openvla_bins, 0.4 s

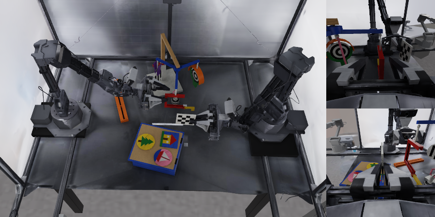R 119 45 1188, -100 -7 1, 6 -83 55, 4. L 13 -60 1226, 99 10 -7, -12 81 -57, 49. Camera 1206, 0 -57 -82

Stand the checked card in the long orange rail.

127 130 126 128 129 127 0 105 127 129 128 128 128 220
